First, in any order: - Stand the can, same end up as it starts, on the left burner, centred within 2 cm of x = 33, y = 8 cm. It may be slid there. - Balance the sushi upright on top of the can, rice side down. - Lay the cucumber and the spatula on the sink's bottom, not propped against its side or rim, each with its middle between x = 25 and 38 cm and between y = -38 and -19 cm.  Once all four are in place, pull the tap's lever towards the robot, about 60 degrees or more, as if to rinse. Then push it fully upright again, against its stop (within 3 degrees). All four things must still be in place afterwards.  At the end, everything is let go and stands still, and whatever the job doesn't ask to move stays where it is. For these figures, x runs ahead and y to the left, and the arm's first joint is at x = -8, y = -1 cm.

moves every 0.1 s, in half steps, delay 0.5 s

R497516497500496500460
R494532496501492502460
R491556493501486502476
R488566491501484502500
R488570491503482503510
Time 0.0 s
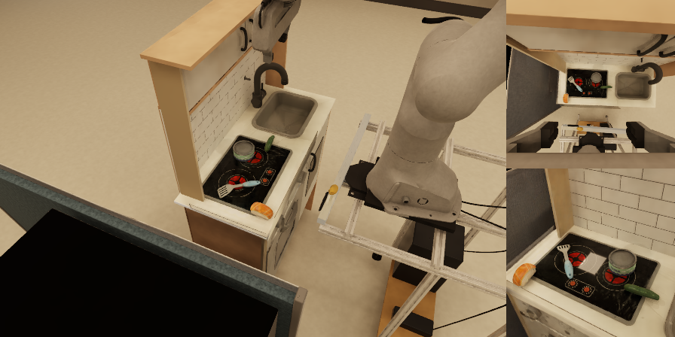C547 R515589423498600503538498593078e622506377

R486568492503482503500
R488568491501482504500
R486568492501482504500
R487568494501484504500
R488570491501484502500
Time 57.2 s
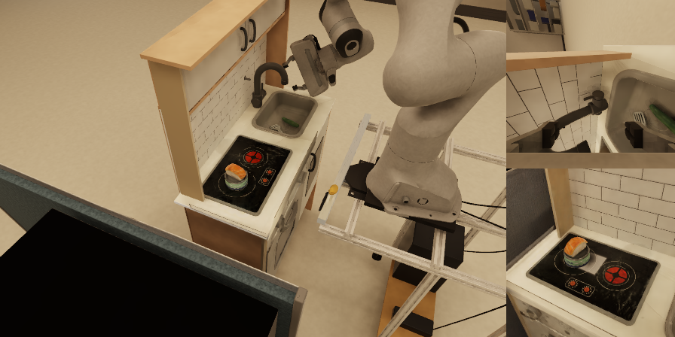C547 R536662514410542489543588481077e571539457

R519496495
R518496496
R516496496502498499500
R515498495
R516496496
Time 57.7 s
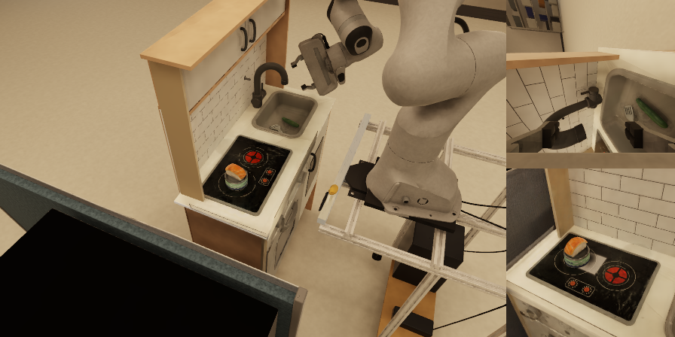C547 R542661512411544488546587482077e573537456

R514496497499500498500
R508496497
hold
hold
hold
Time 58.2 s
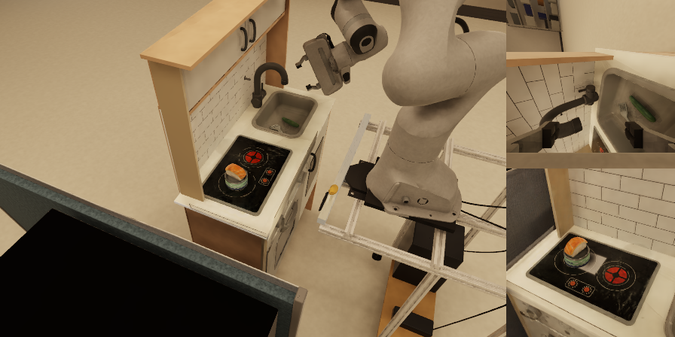C547 R546661511412545487547587484077e574536456

hold
hold
hold
hold
hold
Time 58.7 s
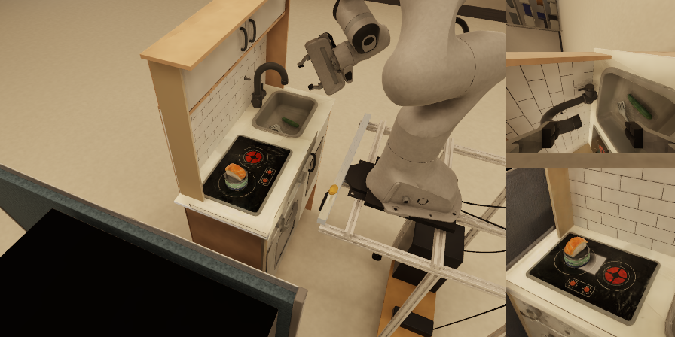C547 R547660511412546487547586483077e574536456

hold
hold
hold
hold
hold
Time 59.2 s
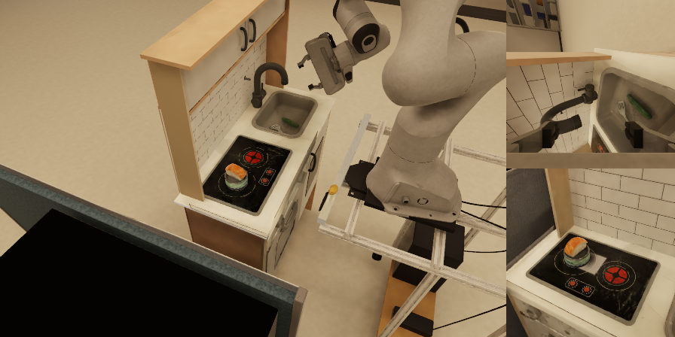C547 R547660511412546487548586483077e574536456

hold
hold
hold
hold
hold
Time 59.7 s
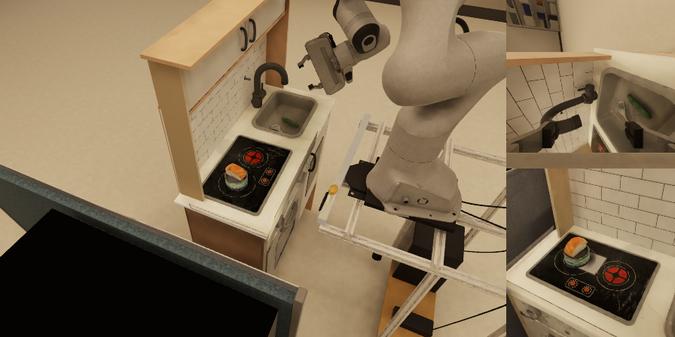C547 R547660511412546487548586483077e574535456

done
